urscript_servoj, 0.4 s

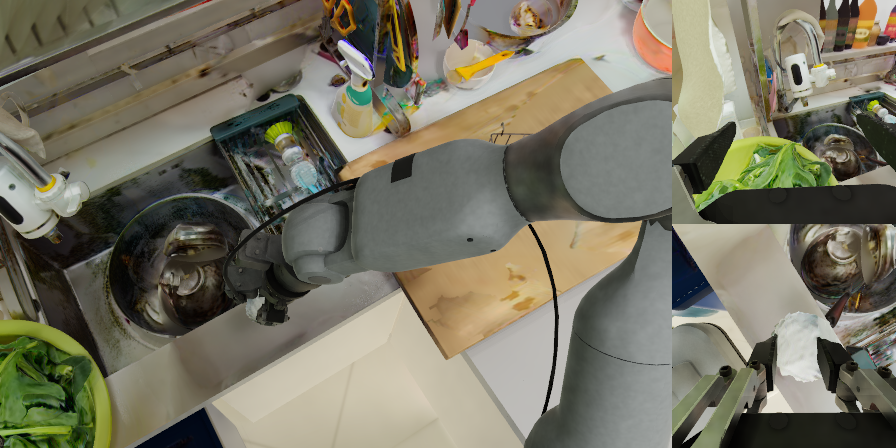R joints -102 -69 59 116 124 -26 -4, 422 -41 95, 18 27 -95, 84 -54 0, 34. L joints 123 -36 -107 -140 -88 34 3, 416 322 319, 92 -27 -29, -28 -96 2, 100. Camera 143 -12 971, 36 -21 -91, -51 -86 0
servoj([-1.7760, -1.1986, 1.0265, 2.0162, 2.1644, -0.4466, -0.0732]) # right
rq_move(168) # right
servoj([2.1417, -0.6339, -1.8694, -2.4402, -1.5298, 0.5856, 0.0464]) # left
rq_move(0) # left

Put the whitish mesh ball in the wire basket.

servoj([-1.6741, -1.1853, 0.8995, 2.0520, 2.2260, -0.4485, -0.0767]) # right
rq_move(255) # right
